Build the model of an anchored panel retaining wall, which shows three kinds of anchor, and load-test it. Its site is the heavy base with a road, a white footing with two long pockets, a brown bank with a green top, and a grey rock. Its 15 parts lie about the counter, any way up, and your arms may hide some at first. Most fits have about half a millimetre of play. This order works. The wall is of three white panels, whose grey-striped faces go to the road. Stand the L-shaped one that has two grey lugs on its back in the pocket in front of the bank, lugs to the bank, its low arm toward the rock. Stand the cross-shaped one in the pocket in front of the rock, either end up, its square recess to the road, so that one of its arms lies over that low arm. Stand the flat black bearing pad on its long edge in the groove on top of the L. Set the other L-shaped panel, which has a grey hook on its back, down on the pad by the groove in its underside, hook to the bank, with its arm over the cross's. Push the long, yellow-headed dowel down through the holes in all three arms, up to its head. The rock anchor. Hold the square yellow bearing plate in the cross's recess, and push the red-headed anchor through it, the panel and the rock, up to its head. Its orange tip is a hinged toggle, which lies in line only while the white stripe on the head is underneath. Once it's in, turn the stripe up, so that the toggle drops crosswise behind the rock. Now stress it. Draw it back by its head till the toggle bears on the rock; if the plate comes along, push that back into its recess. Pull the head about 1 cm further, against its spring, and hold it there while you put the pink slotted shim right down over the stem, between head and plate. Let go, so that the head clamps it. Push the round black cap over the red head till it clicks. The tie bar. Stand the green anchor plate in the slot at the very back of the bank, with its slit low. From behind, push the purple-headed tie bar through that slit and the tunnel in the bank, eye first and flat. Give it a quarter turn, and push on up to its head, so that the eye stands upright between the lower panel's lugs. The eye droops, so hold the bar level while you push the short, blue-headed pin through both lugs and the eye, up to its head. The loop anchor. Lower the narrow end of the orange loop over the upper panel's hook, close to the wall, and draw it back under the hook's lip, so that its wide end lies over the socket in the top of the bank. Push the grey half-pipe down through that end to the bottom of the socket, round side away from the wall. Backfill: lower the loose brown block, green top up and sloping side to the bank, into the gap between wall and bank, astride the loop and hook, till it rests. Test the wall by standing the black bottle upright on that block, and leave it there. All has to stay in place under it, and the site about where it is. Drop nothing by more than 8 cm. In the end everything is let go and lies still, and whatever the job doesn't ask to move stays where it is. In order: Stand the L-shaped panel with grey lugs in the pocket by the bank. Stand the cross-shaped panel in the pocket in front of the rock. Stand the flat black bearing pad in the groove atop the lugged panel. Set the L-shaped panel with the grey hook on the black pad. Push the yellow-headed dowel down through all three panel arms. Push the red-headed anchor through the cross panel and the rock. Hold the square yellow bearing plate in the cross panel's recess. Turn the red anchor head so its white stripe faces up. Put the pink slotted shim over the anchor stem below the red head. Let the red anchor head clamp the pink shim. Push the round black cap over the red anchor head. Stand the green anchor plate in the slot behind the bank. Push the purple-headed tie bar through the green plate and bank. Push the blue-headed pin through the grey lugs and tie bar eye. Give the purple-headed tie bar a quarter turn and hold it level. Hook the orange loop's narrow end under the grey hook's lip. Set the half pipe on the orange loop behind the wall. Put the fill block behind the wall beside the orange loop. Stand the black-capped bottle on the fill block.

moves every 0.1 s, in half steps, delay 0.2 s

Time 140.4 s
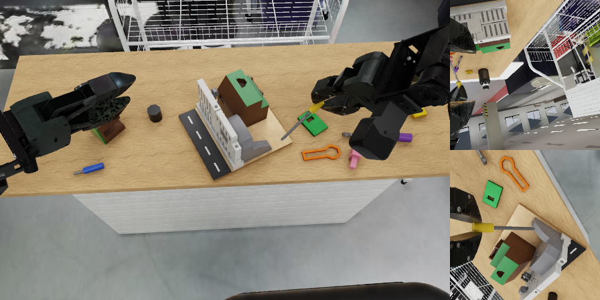C563 R543633346468586540415455529013e626604270 L464611336574527562537407495060e410636232

R384454520542446465490
R384456522542448467490
R384464520540450469490
R389470519538452470490
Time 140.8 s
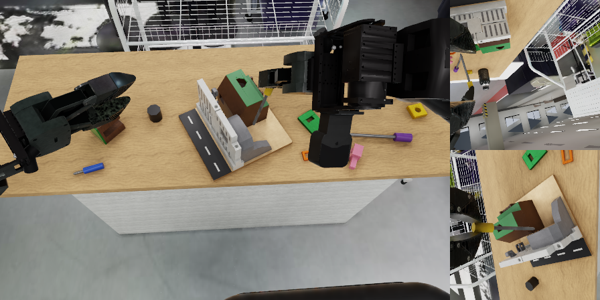C563 R519624350471579555404478481013e609599284 L464611336574527562537407495060e410636232

R411492514521472481490
R435510512507490492490
R468512506
R492502501
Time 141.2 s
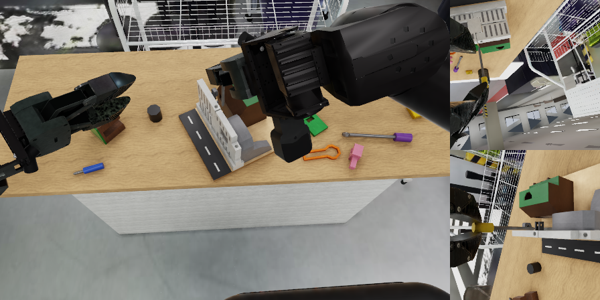C563 R498620353468571562412501453013e594592293 L464611336574527562537407495060e410636232

hold
Re496508500
Re496508500
hold
